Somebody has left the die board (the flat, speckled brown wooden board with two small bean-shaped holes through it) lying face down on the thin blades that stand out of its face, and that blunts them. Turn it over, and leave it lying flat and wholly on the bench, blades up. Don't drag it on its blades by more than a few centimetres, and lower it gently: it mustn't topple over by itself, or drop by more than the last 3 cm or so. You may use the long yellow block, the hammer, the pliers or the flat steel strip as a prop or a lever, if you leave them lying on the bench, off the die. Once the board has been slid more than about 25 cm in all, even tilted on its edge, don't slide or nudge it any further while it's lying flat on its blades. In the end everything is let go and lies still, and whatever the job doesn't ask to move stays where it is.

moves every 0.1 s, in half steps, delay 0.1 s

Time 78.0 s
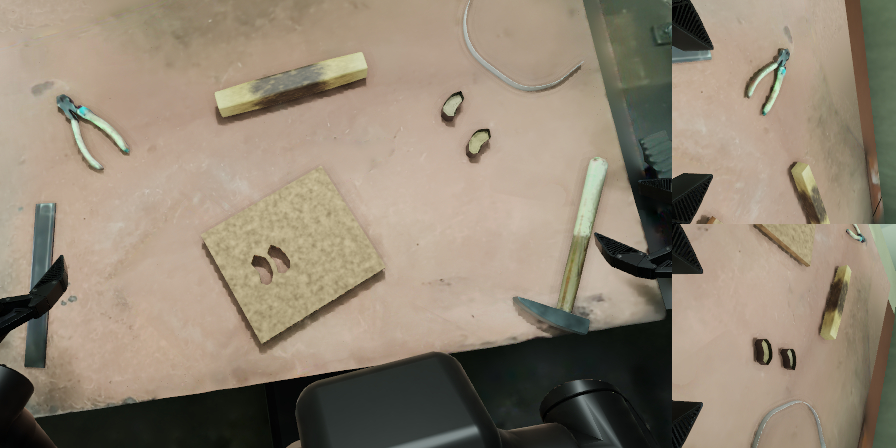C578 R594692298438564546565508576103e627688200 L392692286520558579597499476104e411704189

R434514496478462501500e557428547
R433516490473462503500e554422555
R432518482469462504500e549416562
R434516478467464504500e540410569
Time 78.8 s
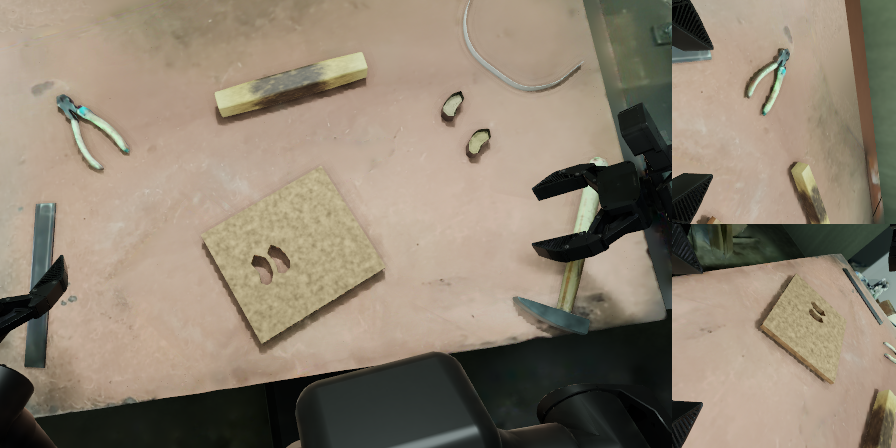C578 R565695289424562480520551583103e642654228 L392692286520558579597499476104e411704189

R442512481458486501500e482410599
R443514487458490497500e468418599
R442514493458494495500e456422602
R443516505463500492500e444426598
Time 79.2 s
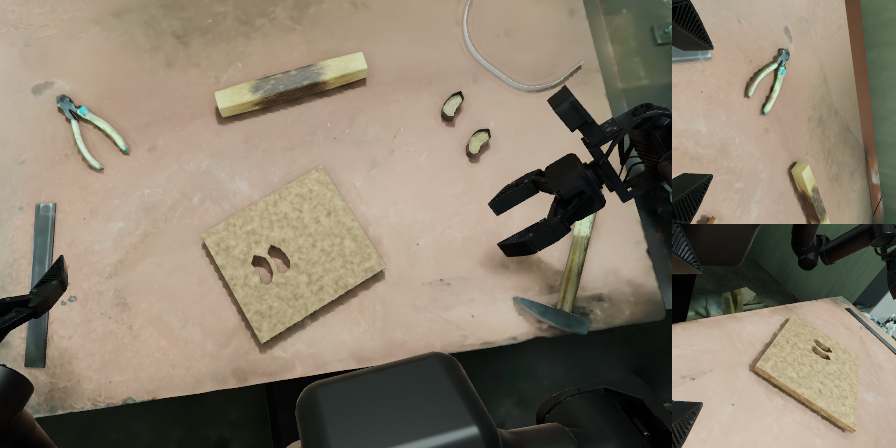C578 R551695286426551456513575565103e636637248 L392692286520558579597499476104e411704189

R442520513467504488500e432436595
R442528517469508486500e423446590
R439534525473510487500e415456585
R440540529478510483500e410466578
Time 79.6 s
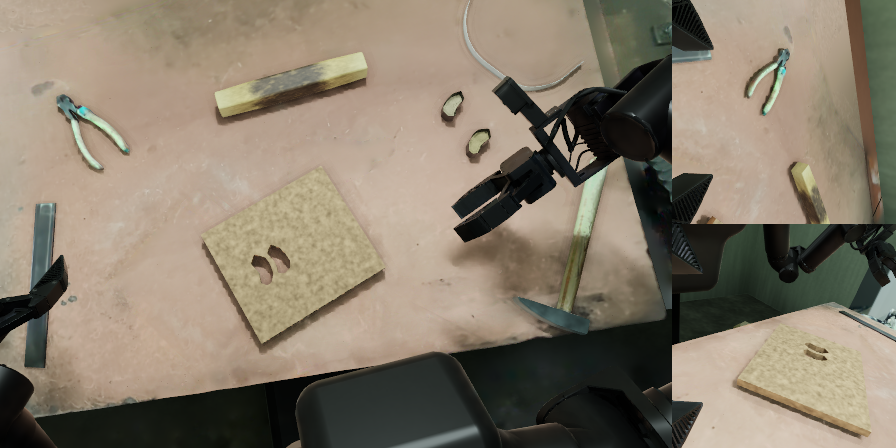C578 R537699290426545450521586546103e622625267 L392692286520558579597499476104e411704189

R442546531482510482500e407474570
R442548533486510482500e408482562
R446550534490512483500e409488552
R448548532494510485500e414492542
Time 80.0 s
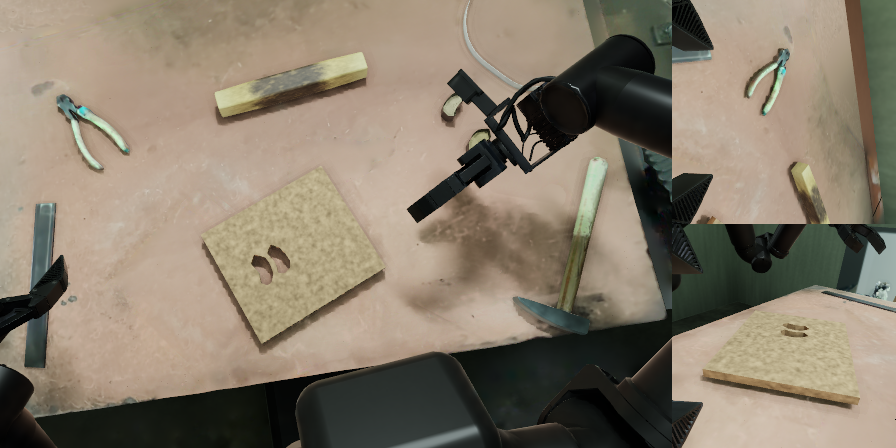C578 R524707297426547451534588533103e604620279 L392692286520558579597499476104e411704189

R454548531496508485500e419498535
R456546529498508486500e426500530
R461540526501508488500e435502522
R467534520501506490500e446502516
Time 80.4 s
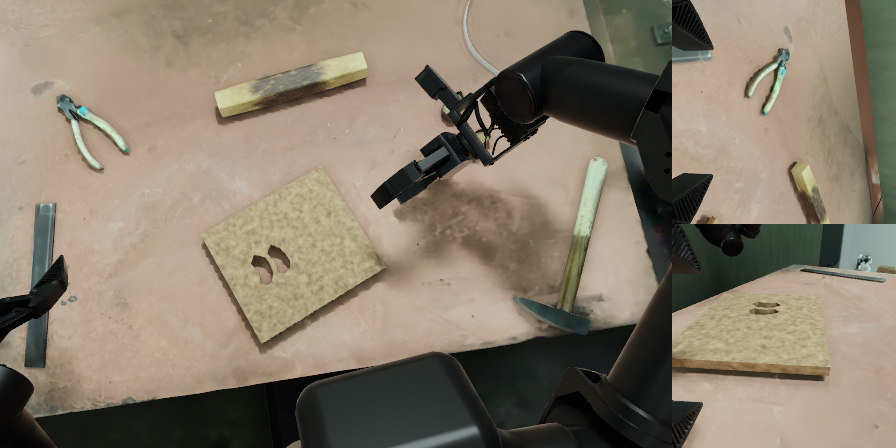C578 R514715303427553456544585529103e589620286 L392692286520558579597499476104e411704189

R474528515501504492500e454504513
R480522512501502494500e467504508
R491514507e481504504
R498506504e494502501
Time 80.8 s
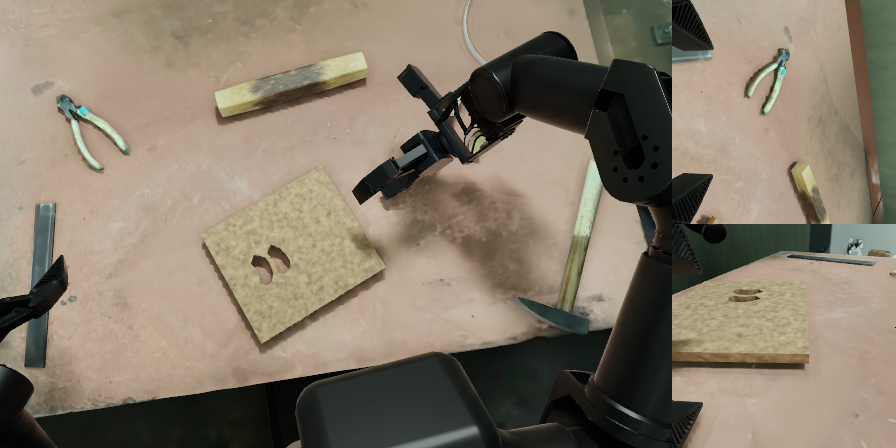C578 R509719305429556457548583529103e581620288 L392692286520558579597499476104e411704189

hold
hold
hold
hold
R496506496500500500460
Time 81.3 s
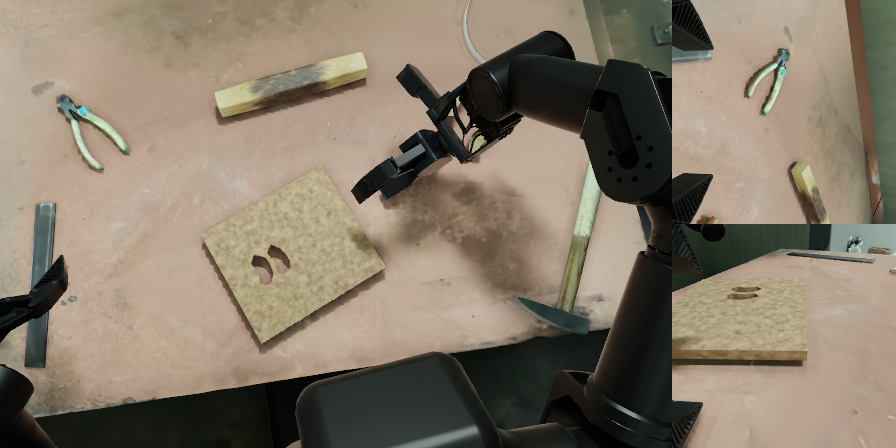C578 R510719305429556457548583529103e581621288 L392692286520558579597499476104e411704189

R495510489500502500460
R495516487500502500460
R497516490500500500460
R497520492500500500468
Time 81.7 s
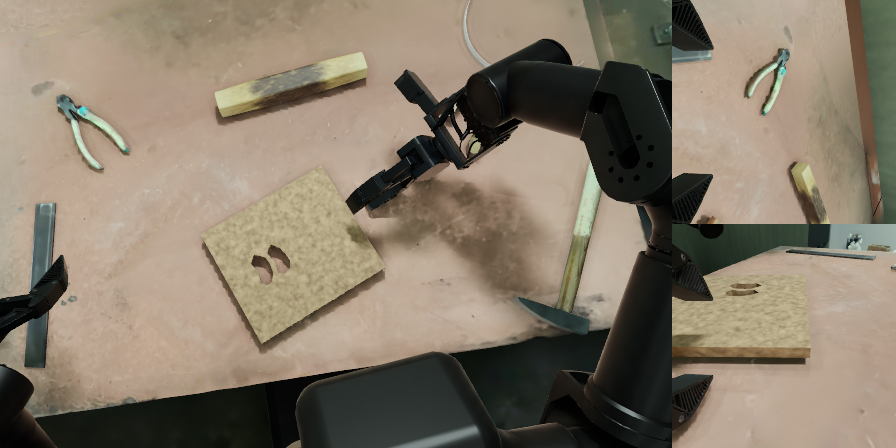C578 R509722304429556458548583529057e581622288 L392692286520558579597499476104e411704189

R497522492500502500478
R493522491500502500489
R491520491
R495512493e508516503
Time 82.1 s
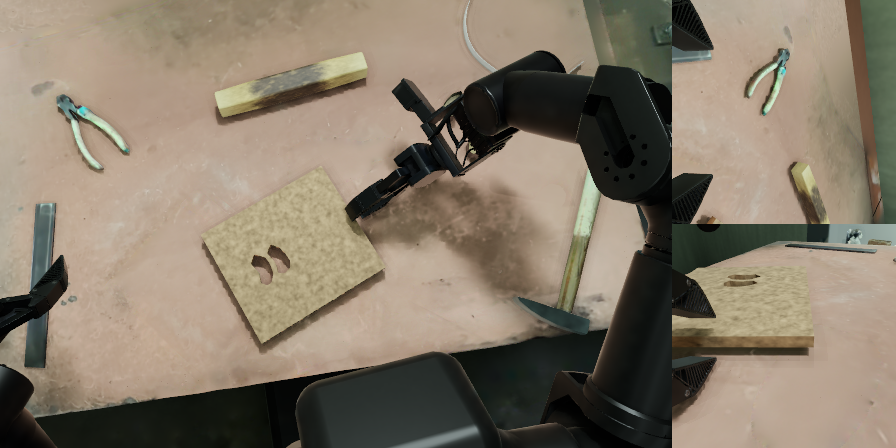C578 R508726303428556459549583528035e581623289 L392692286520558579597499476104e411704189

R491504491e508510501
R485498492
R485498492
R487500492
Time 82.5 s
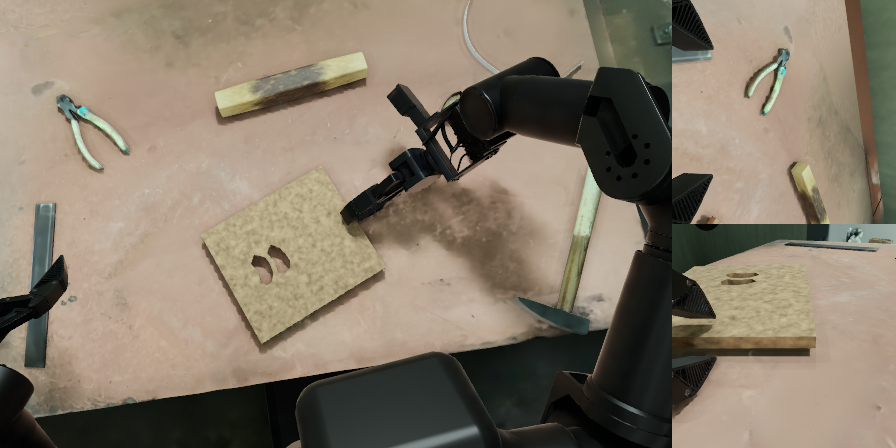C578 R505727301428556459549583528035e582625289 L392692286520558579597499476104e411704189

R487500490
R487500490
R489500493
R492490497
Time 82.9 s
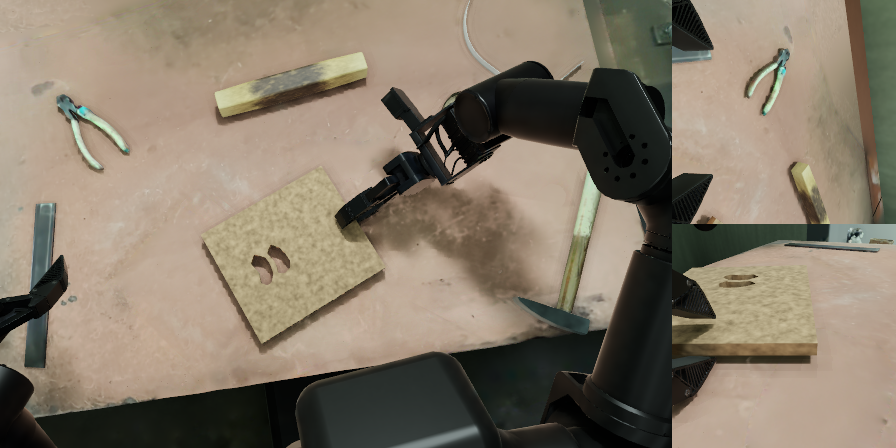C578 R503727300428556459549583528035e582624289 L392692286520558579597499476104e411704189

R496478498
R496470500e513488493
R496468502e515488494
R496478502
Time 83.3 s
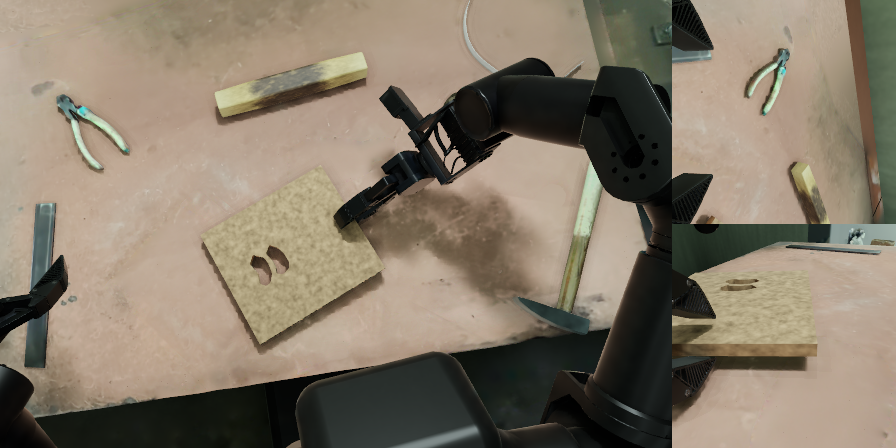C578 R503723299429557458549582528035e582623288 L392692286520558579597499476104e411704189

R498490502
R498494500
R498494500
R498496500
R498496502
R498496502
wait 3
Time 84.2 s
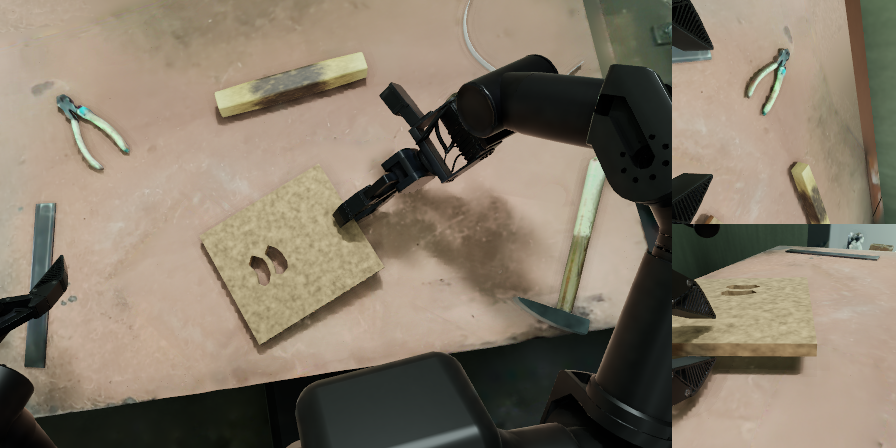C578 R503722299429556459549583528035e583621288 L392692286520558579597499476104e411704189

hold
R500486500500500500466
R500472500500500500466
R494458497500500500476
R491454495500500500482
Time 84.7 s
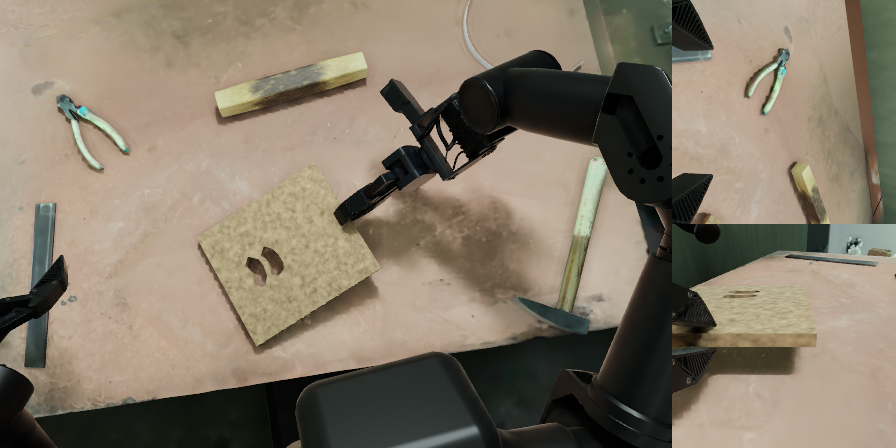C578 R502717299428556458549583528018e584618287 L392692286520558579597499476104e411704189

R485444490502498500483
R479438487502498500484
R472428485502500498490
R466424480503500494486
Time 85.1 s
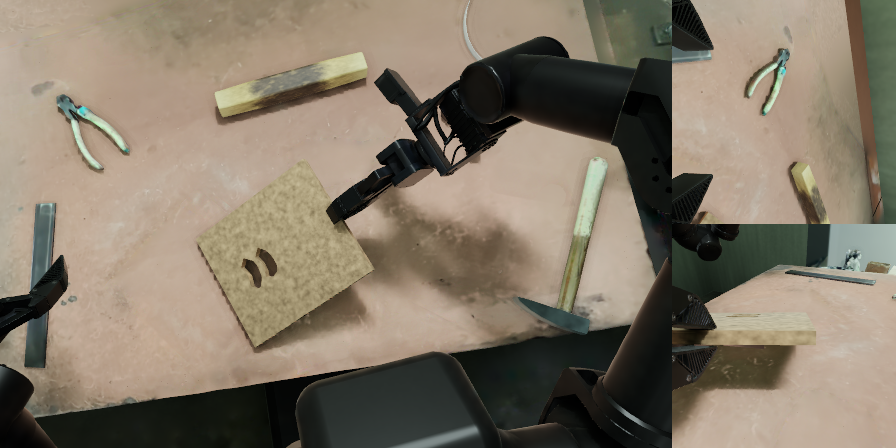C578 R498704297428556459549583527015e582609282 L392692286520558579597499476104e411704189

R462426477510498483487
R460434477517498472488
R477426487522490481490
R498420500525484491490e503454460
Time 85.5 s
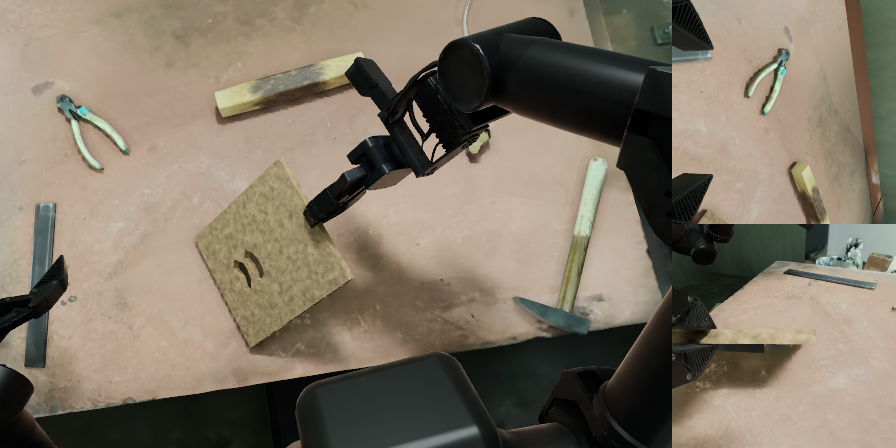C578 R491689292438569462558573536013e577597275 L392692286520558579597499476104e411704189

R503416510529482495490e516468468
R495408511528478499490
R497418512529474497490
R495426511530474498490
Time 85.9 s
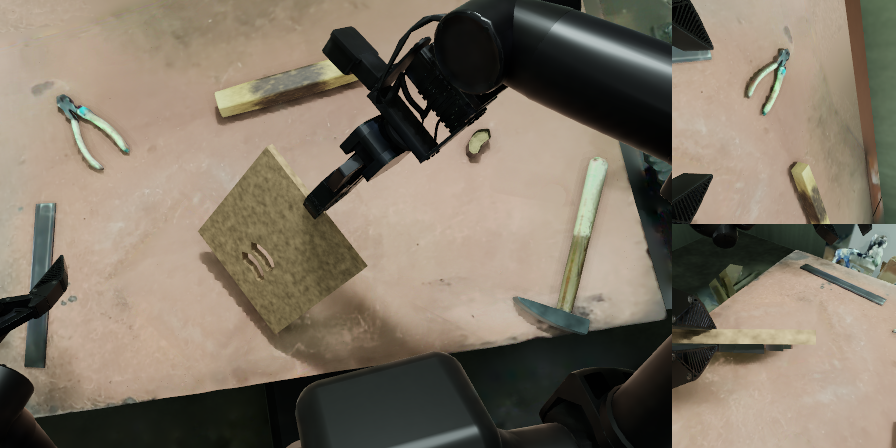C578 R493674294447578468554561558013e577589268 L392692286520558579597499476104e411704189

R495436509529474497490
R495440509527472497490e496496496
R495454509525472495490e496502502
R491462505523470497490
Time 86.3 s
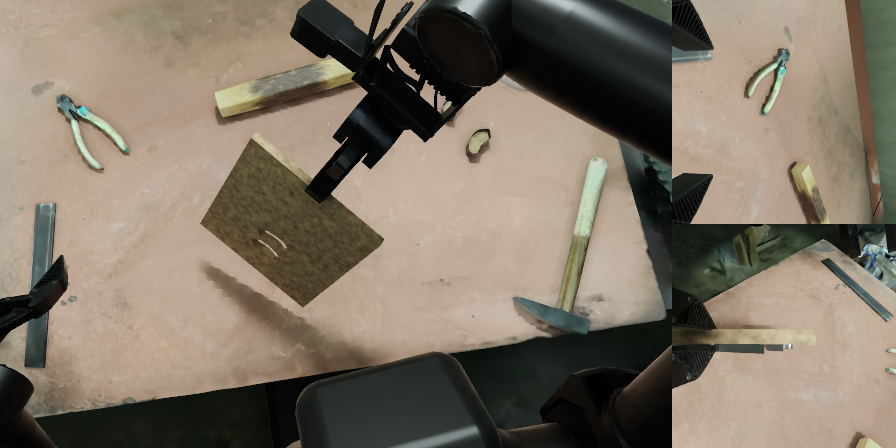C578 R494663296457586474542545579013e577587266 L392692286520558579597499476104e411704189

R492480501524462505490
R490492497523454513490
R493498493524442519490
R495500491528432519490
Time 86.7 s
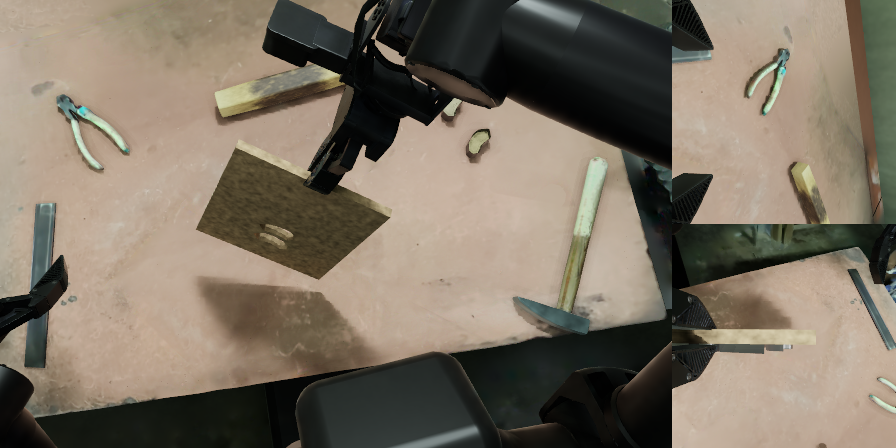C578 R493661298460589478510528595013e581590268 L392692286520558579597499476104e411704189

R495500489530428522490
R495500491532426522490
R499500494534424522490
R499502494534424522490
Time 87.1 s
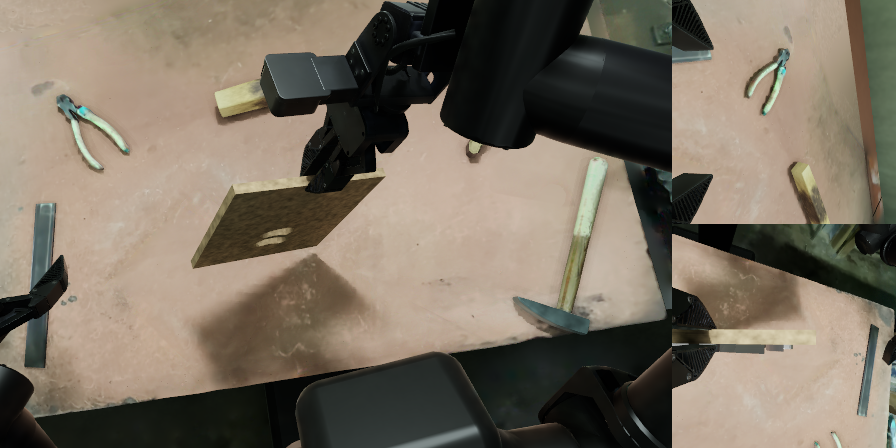C578 R493660297459588477454502589013e591596271 L392692286520558579597499476104e411704189

R499504494532428520490
R498504496530432520490
R498502498524444517490
R498500502518456514490
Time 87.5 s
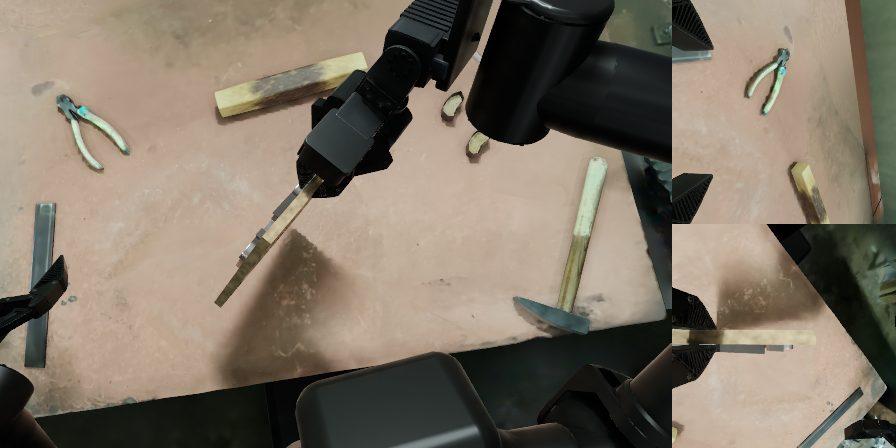C578 R493661296460588477417475549013e597604274 L392692286520558579597499476104e411704189

R498498502509478509490
R498498502
R498498502
R496498502
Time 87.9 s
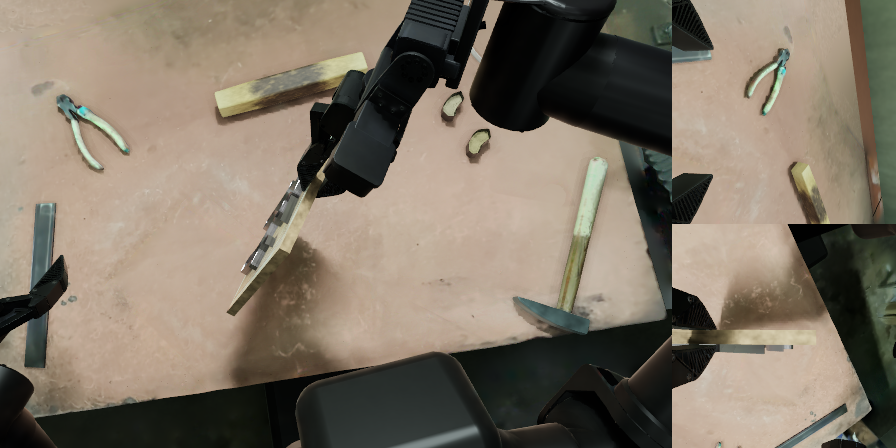C578 R493661296458588476415472544013e597606276 L392692286520558579597499476104e411704189

R496498502
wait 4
R498512500504490504490
R498522498507480511490
R500530496507474513490
R498528496510470515490
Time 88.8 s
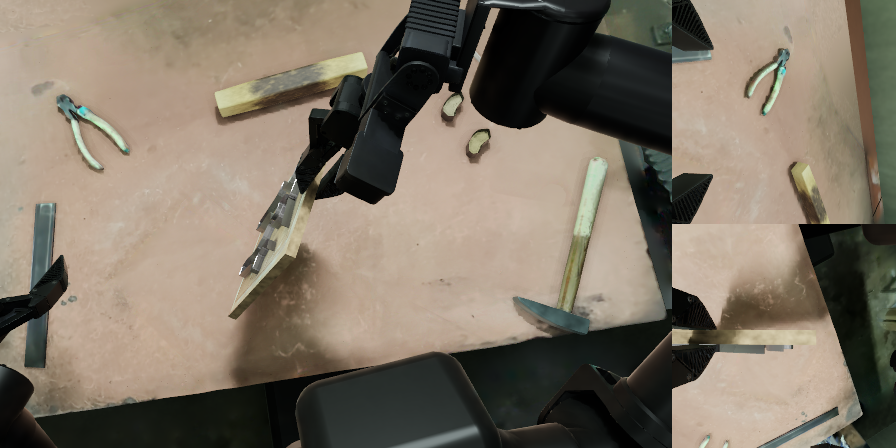C578 R493664296456586475412464531013e598610278 L392692286520558579597499476104e411704189

R496528496510470515490
R498528496510472515490
R498528496510472515490
R498528496510472517490
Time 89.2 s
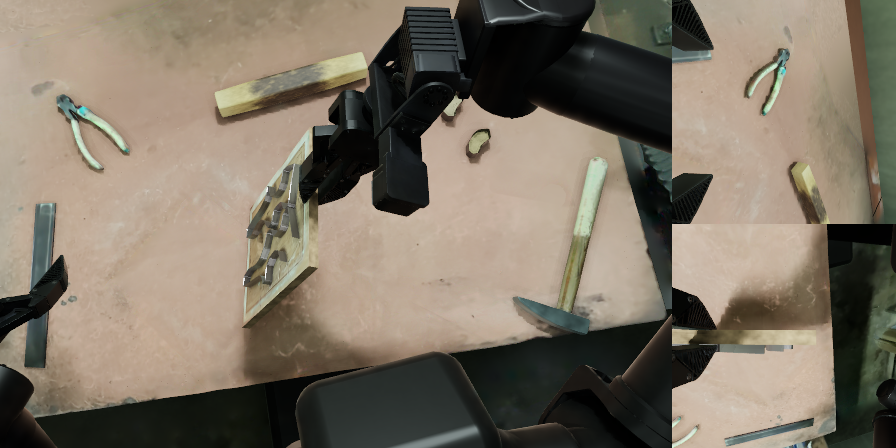C578 R492670295453584473412452506013e598617281 L392692286520558579597499476104e411704189

R496528498510474517490
R496528496510474515490
R495526493510476515490
R495526493508478515490
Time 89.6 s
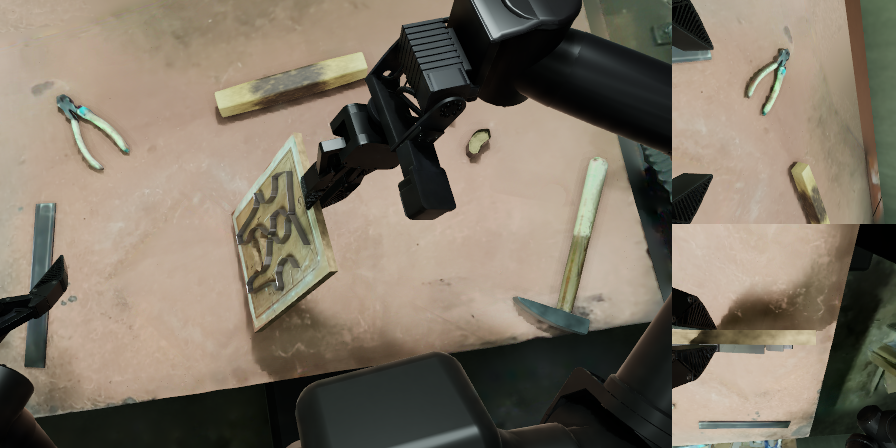C578 R492676295448580470421442483013e597624284 L392692286520558579597499476104e411704189

R495526493508480515490
R495528493506482515490
R495526491507482513490
R495526493507484513490
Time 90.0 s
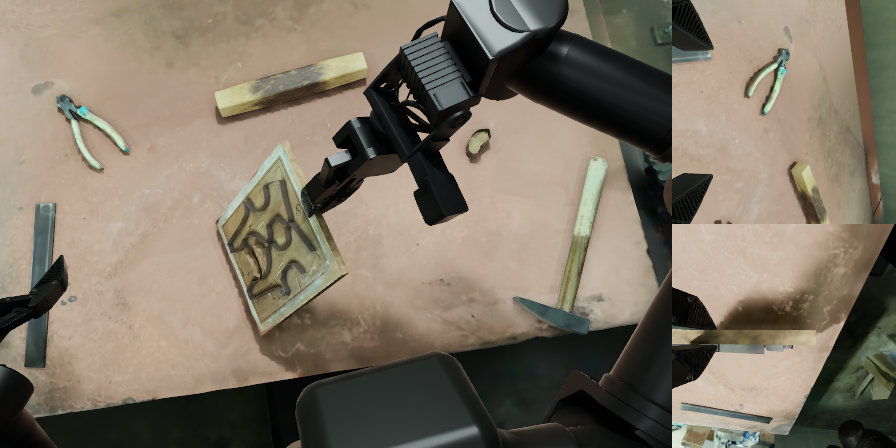C578 R492682294445577469429437469013e596629286 L392692286520558579597499476104e411704189

R493522493503488512490
R493524493501490512490
R493526493499494510490
R495524491495498507490
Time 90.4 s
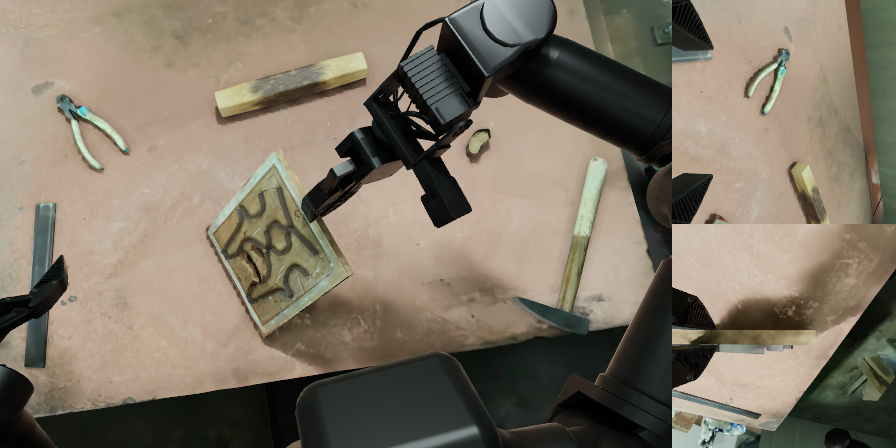C578 R491688293441573466437432463013e596636287 L392692286520558579597499476104e411704189

R504520496495500507490
R514522504495500505490
R517524508495500505490
R517526510495500505490
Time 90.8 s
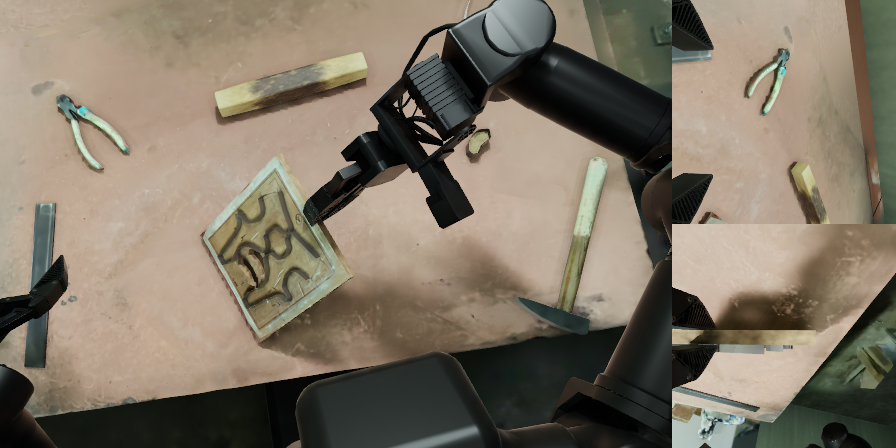C578 R492690294437569464441427465013e598640287 L392692286520558579597499476104e411704189

R519528510496502504490
R519528510498502504490
R519530508498500504490
R517530508498500504490
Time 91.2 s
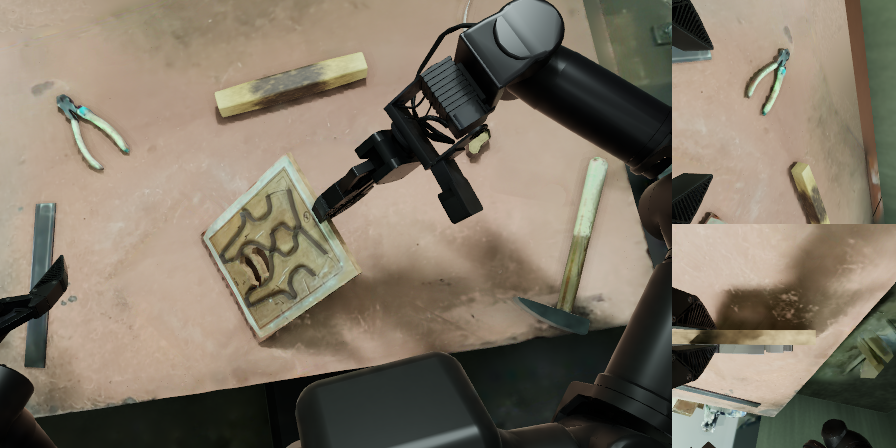C578 R495694296434565462444424467014e599645287 L392692286520558579597499476104e411704189

R517530508496500504490
R517532508496500504490
R515532508498500504490
R515532506498500504490
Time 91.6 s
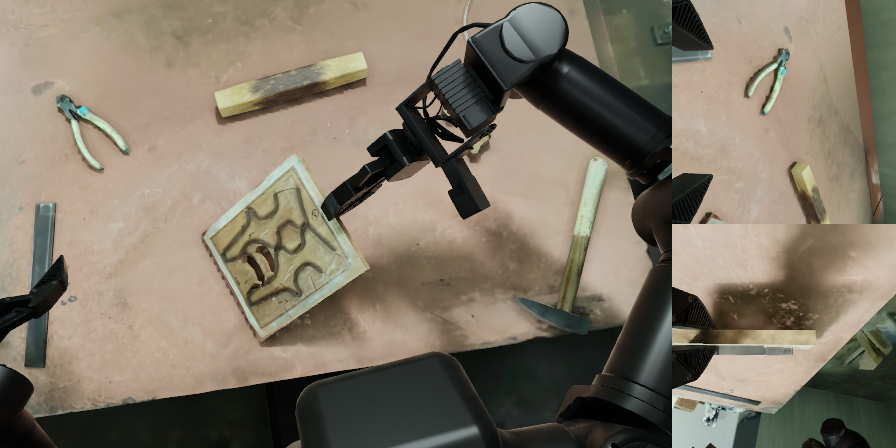C578 R498699297431561460448421469014e600650286 L392692286520558579597499476104e411704189

R515532506496500504490
R513532506496500504490
R511532505496500504490
R509532505496500504490
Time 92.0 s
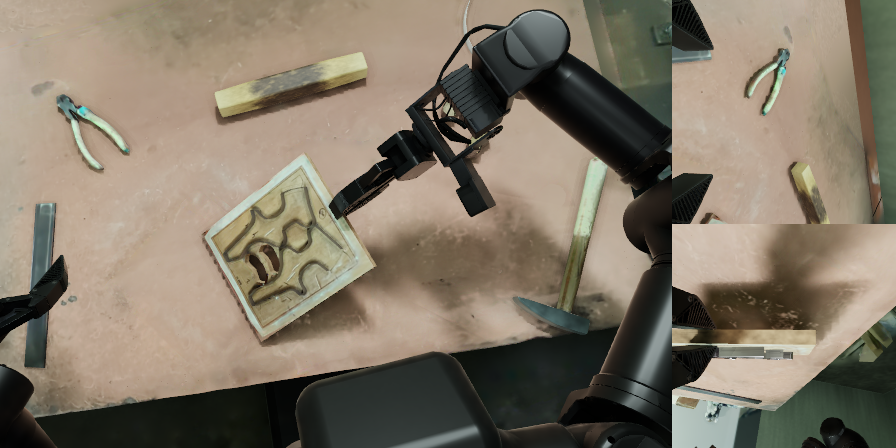C578 R501704299429556458452417471014e600655286 L392692286520558579597499476104e411704189

R510532503498500504490e500512498
R510532503498500504490e500510498
R512532503498500504490
R509534505496500504490
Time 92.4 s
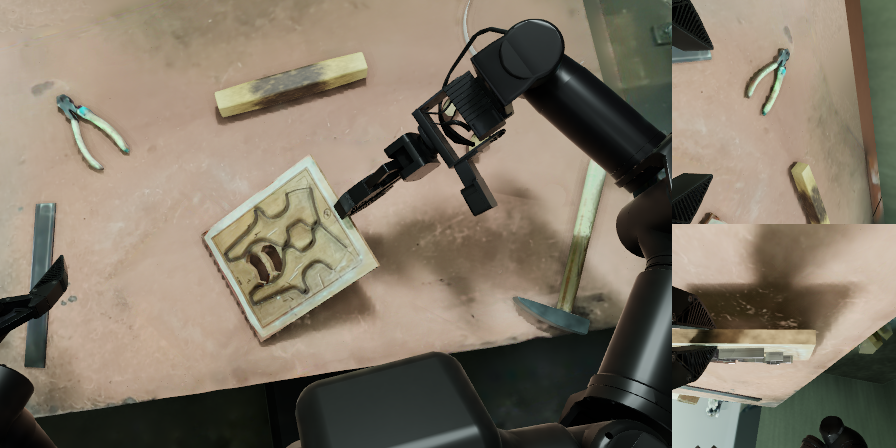C578 R503709300427553457455415473015e599658285 L392692286520558579597499476104e411704189

R506532503496500504490
R506530503498500504490e498506500
R504520500e502492500
R504520500500500500490
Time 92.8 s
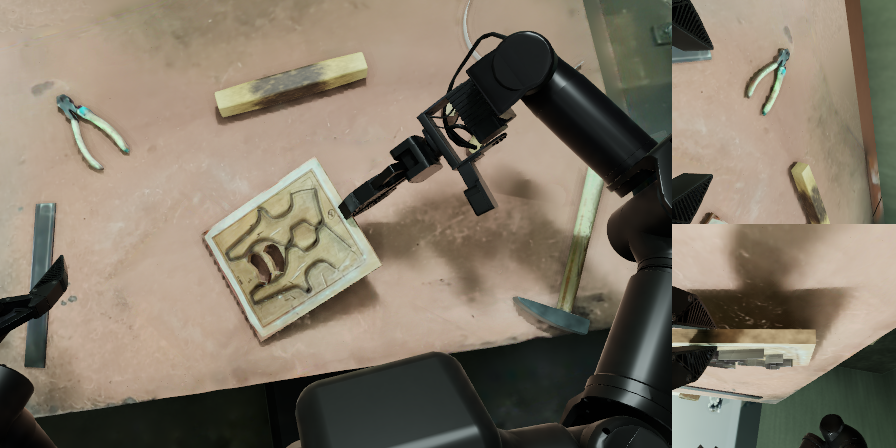C578 R504713301425549456458413475015e599661285 L392692286520558579597499476104e411704189

R506524501498500502490
R506524501
R504522502500500502490e498494502
R502522500500500504490e500490504
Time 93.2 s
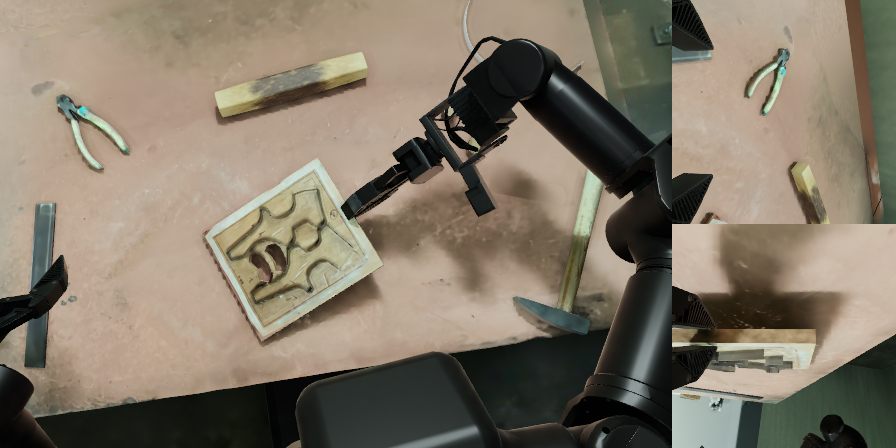C578 R505717301423546456460411477015e599661285 L392692286520558579597499476104e411704189

R504520498
R504518500500498500490
R504518500
R502518498498500500490
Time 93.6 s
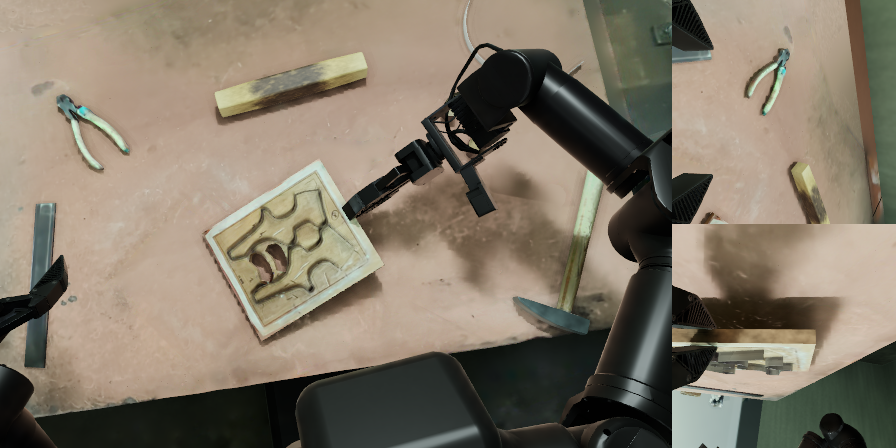C578 R506719302422544455462410477015e598660285 L392692286520558579597499476104e411704189

R500516498e498490504
R500516500e497486506
R502514498500498500490
R502514498
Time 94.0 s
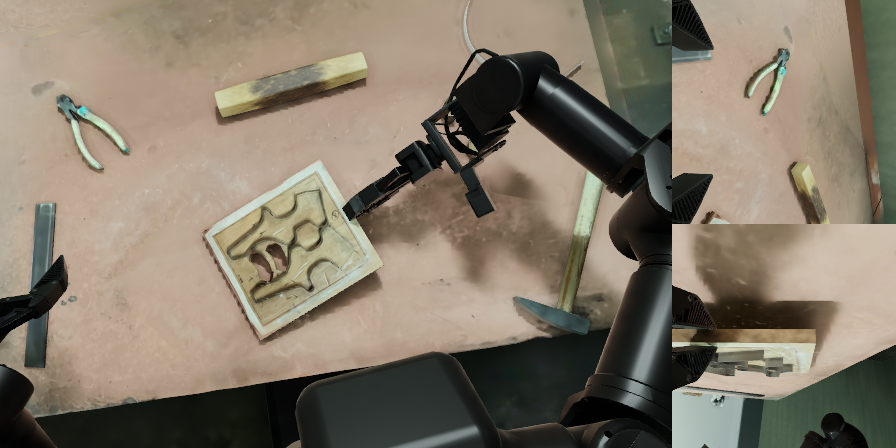C578 R506721302422543455463410479015e598660285 L392692286520558579597499476104e411704189

R500512498
R500512498
R500514498
R500514498500500500490e498488504
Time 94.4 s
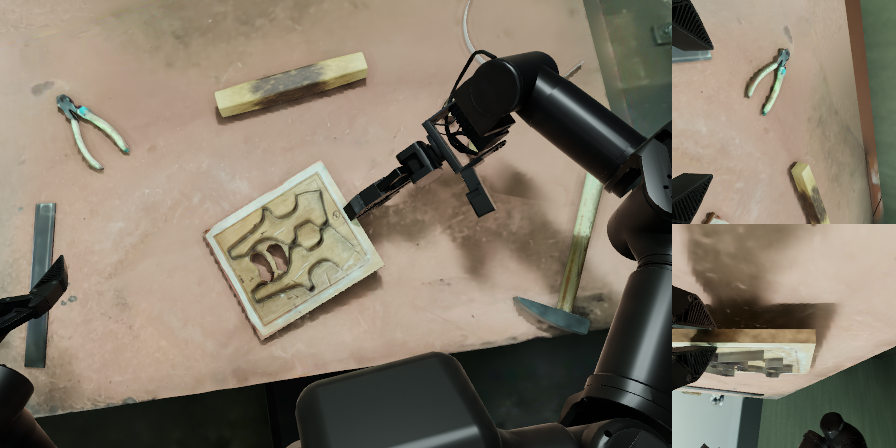C578 R506722302421542455463409479016e597660286 L392692286520558579597499476104e411704189

R500514498e498488504
R502512496
R502510496
R502512496500498500490
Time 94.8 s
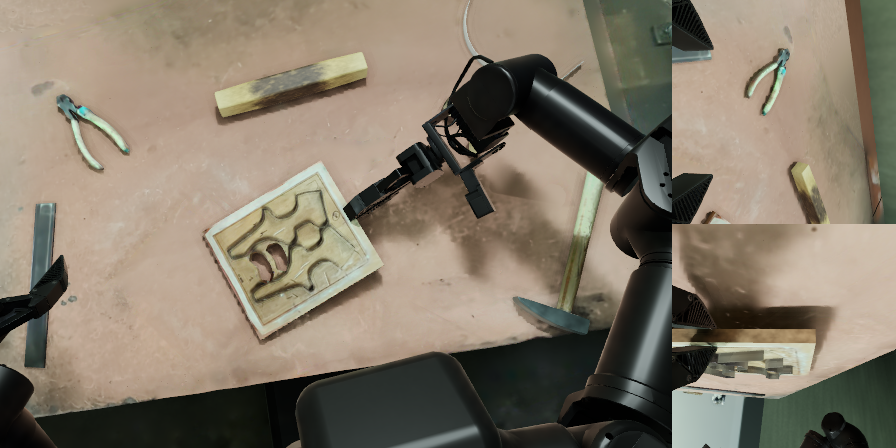C578 R506723302421541455464409480016e597659286 L392692286520558579597499476104e411704189

R502512496
R500512498
R500512498
R500514498500498500490
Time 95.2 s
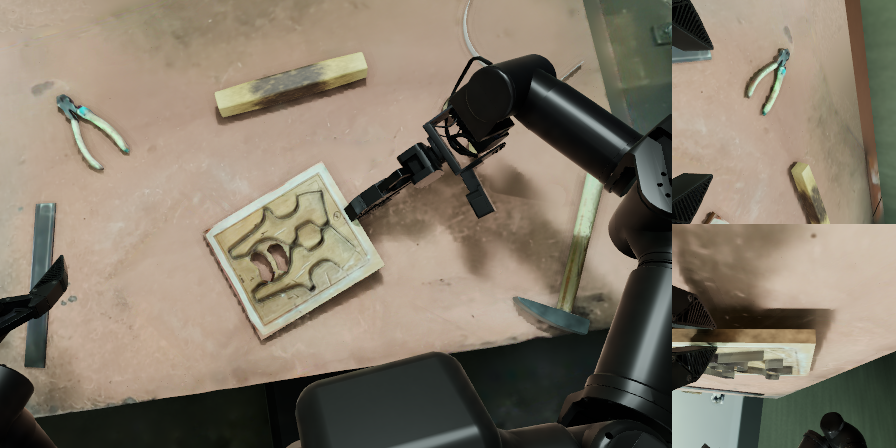C578 R506724302421541454465409480016e597659286 L392692286520558579597499476104e411704189

R500512496
R500510496e498490502
R500508496e500490502
R500506498
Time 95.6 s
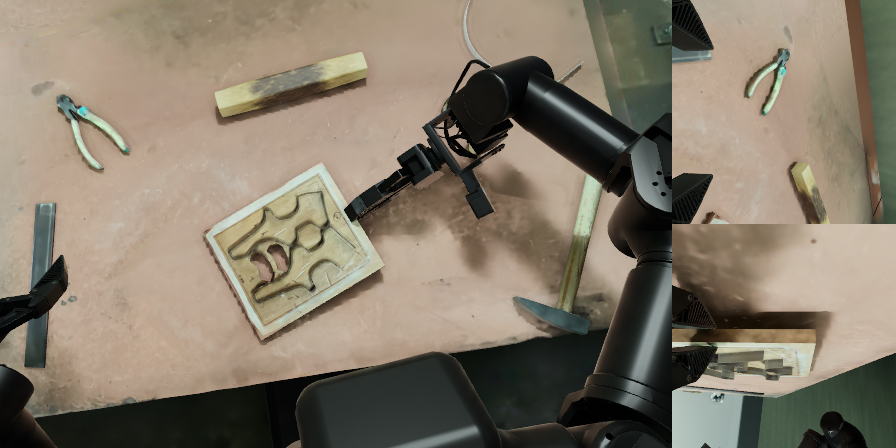C578 R506725302421540454466408480016e596659286 L392692286520558579597499476104e411704189

R500506498
R500506498
R500504498
hold
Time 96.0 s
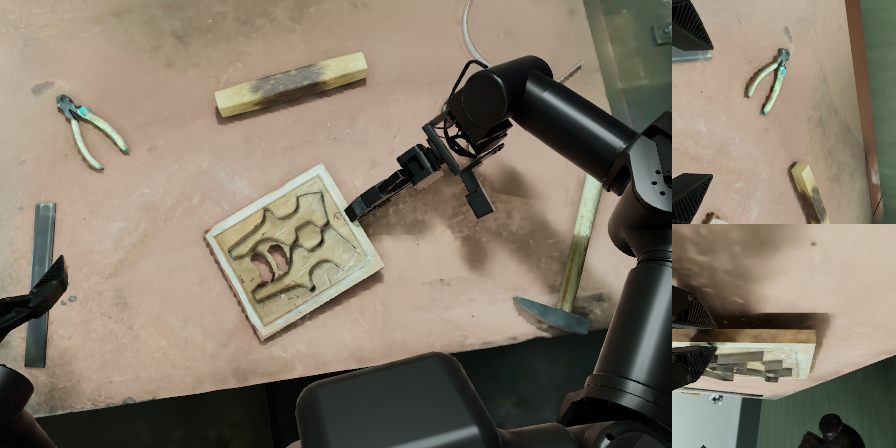C578 R506725302421541454465409480016e596658286 L392692286520558579597499476104e411704189

hold
hold
hold
R496498498505500493514
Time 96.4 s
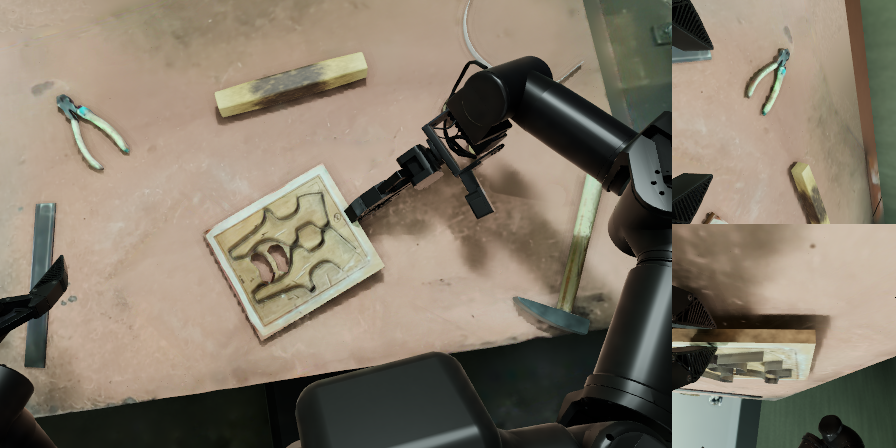C578 R506726302421541454465409479016e596658287 L392692286520558579597499476104e411704189

R493496495508500485512
R502494502510500485509
R511500507510500485500
R519500512507502489500
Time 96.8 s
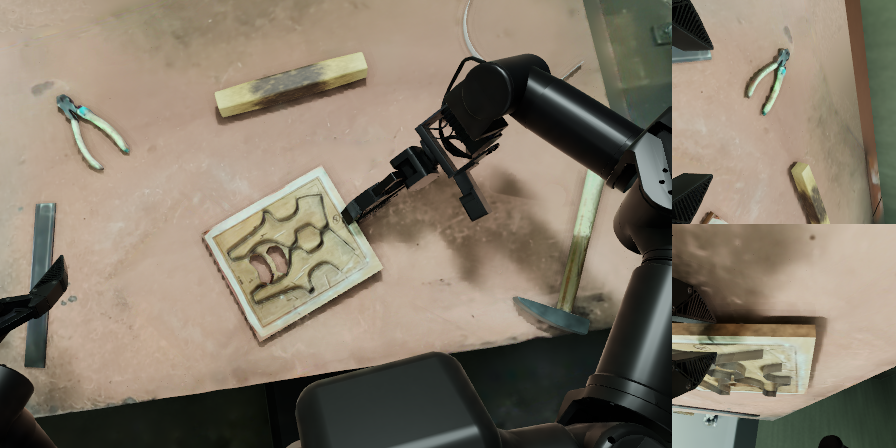C578 R506726302427553457454415473026e597655287 L392692286520558579597499476104e411704189

R523496513503502494500
R526488515
R526478517e506472501
R532462522e508460499
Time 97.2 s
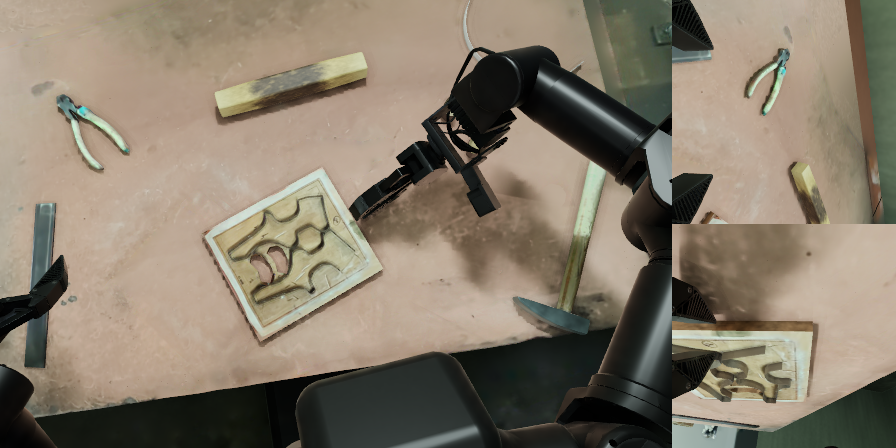C578 R510724304428555457453416473026e598652287 L392692286520558579597499476104e411704189

R539452527
R537456525
R530462522
R516478514
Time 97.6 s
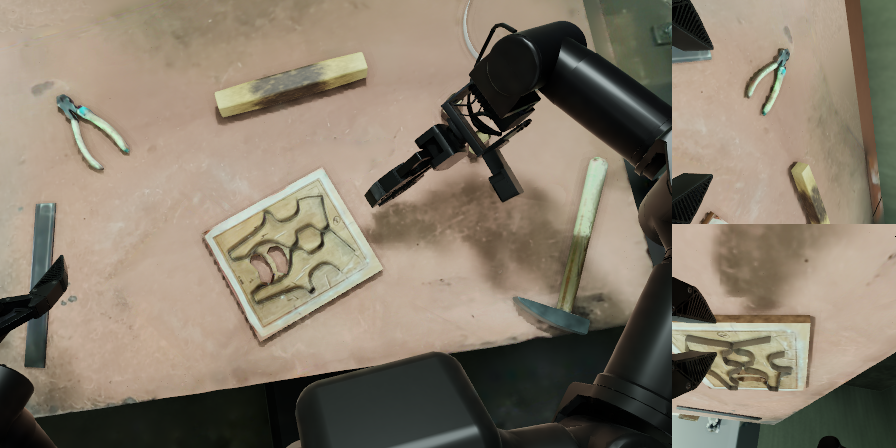C578 R517715308428556458452417472026e599645286 L392692286520558579597499476104e411704189

R505490509e500484500
R504498502e500488500
hold
hold
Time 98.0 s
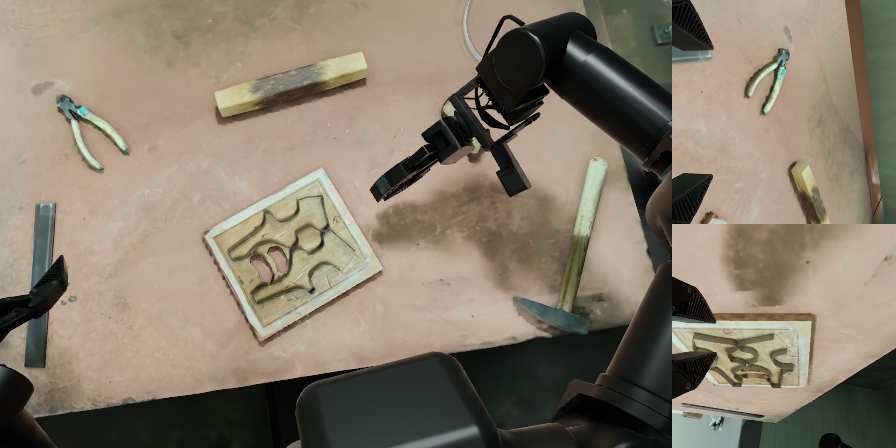C578 R518714308428556458452417472026e600644286 L392692286520558579597499476104e411704189

hold
hold
hold
hold
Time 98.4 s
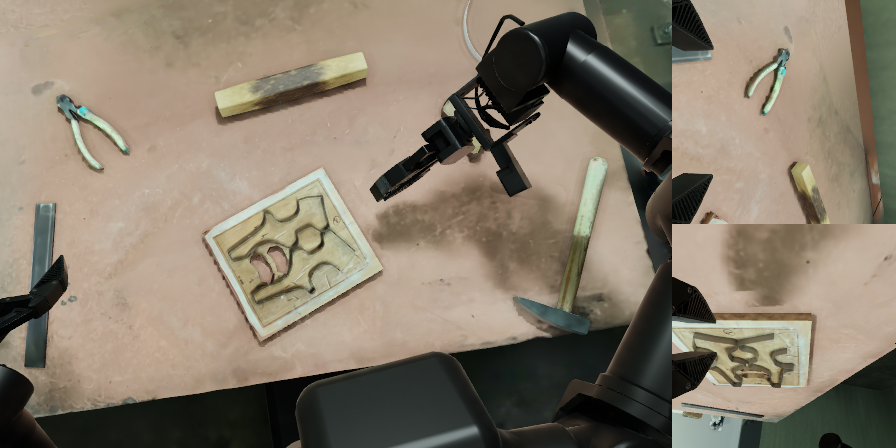C578 R518714308428555458452417472026e600644286 L392692286520558579597499476104e411704189

hold
hold
hold
hold
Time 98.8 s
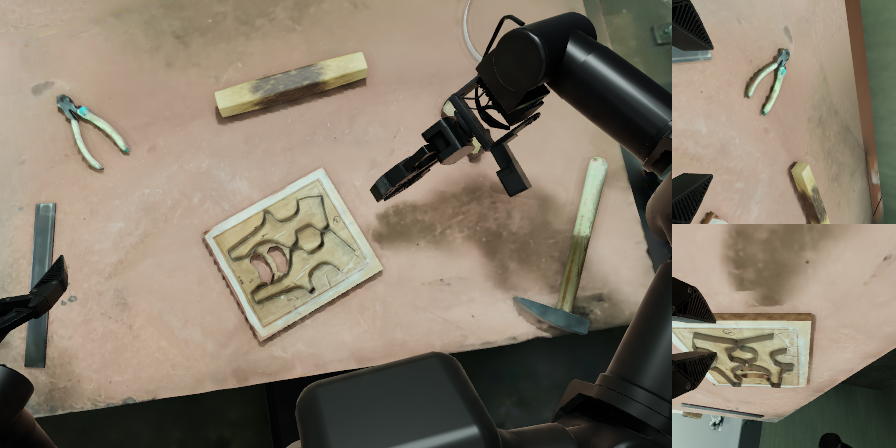C578 R518714308428555458452417472026e600644286 L392692286520558579597499476104e411704189

hold
hold
hold
hold
